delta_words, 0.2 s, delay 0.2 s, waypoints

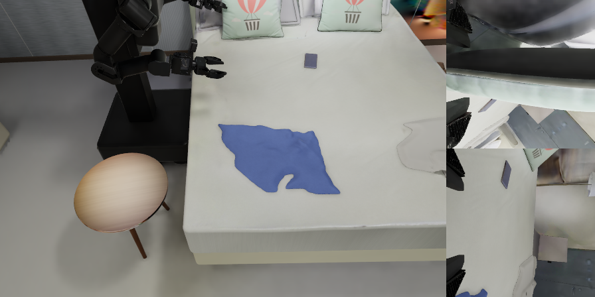R -21 883 1279, 96 24 15, 16 -3 -99, 82. L -14 964 2079, 93 24 -28, -3 -70 -71, 67. Camera 1110, -3 76 65, 100 5 0

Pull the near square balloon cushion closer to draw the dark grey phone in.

L right 2 up 2 near 2 tipaway 0 close 36
